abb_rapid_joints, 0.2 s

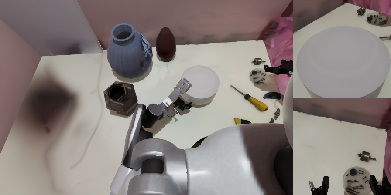R joints -12 60 0 -129 74 46 -24, 431 -249 181, 73 24 -64, 31 -95 0, 69. L joints 25 26 4 -124 4 35 -39, 329 124 71, 54 -57 -62, -75 -66 -5, 69. Camera 5 206 844, 39 12 -91, 3 -99 -11
T_ROB_R: MoveAbsJ [-11.7,60.4,0.3,-129.1,73.8,45.6,-24.0], vmax, fine, tool0;
T_ROB_R: g_MoveTo 69.4;
T_ROB_L: MoveAbsJ [25.4,26.4,4.1,-124.3,3.9,34.7,-38.9], vmax, fine, tool0;
T_ROB_L: g_MoveTo 69.4;

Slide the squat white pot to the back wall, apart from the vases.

T_ROB_L: MoveAbsJ [23.4,25.4,5.5,-123.3,4.2,34.8,-38.5], vmax, fine, tool0;
